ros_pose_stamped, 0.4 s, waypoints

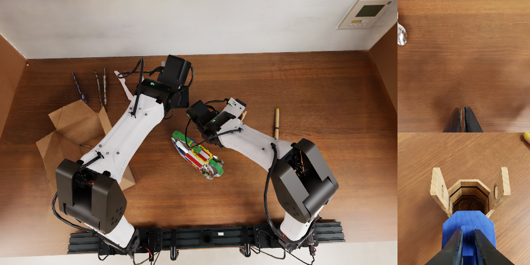R 389 -98 87, 55 -45 -70, -63 -78 0, 11. L 440 99 172, 51 1 -86, 0 -100 -1, 4. Camera 67 31 793, 36 -2 -93, -3 -100 0
right_pose: {position: {x: 0.3886, y: -0.0983, z: 0.0872}, orientation: {x: 0.869, y: -0.309, z: 0.363, w: 0.130}}
right_gripper: {position: 0.0113}
left_pose: {position: {x: 0.4403, y: 0.0992, z: 0.1723}, orientation: {x: -0.964, y: -0.001, z: -0.266, w: 0.006}}
left_gripper: {position: 0.0041}

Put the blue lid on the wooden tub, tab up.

right_pose: {position: {x: 0.3934, y: -0.1046, z: 0.0899}, orientation: {x: 0.864, y: -0.307, z: 0.375, w: 0.138}}
right_gripper: {position: 0.0040}
left_pose: {position: {x: 0.4419, y: 0.0981, z: 0.1898}, orientation: {x: -0.957, y: -0.001, z: -0.290, w: 0.006}}
